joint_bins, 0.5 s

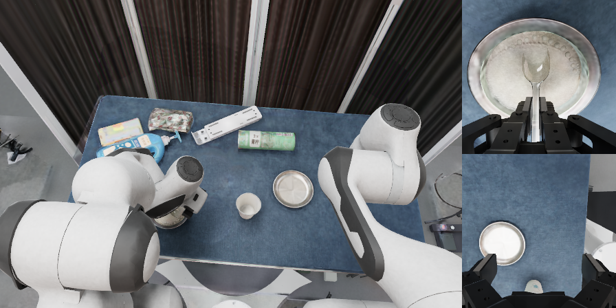R joints 0 -40 -1 -154 0 113 46, 329 -254 306, -1 1 -100, -100 2 1, 85. L joints 6 -3 -12 -164 47 155 18, 340 241 70, 6 32 -95, -92 38 7, 7. Camera -46 34 1172, 46 1 -89, 6 -100 2

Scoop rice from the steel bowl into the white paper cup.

128 128 128 128 128 128 128 255 127 127 125 127 125 127 128 1
